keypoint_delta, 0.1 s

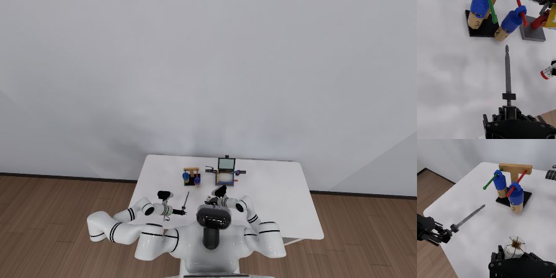R -2 1148 377, -58 75 30, 73 31 61, 30. L -179 1161 303, 43 89 15, 90 -40 -19, 26. Camera 1281, 0 78 63, 100 0 0

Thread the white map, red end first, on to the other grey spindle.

R486467522518506516475491475 L490501502488501513536481507
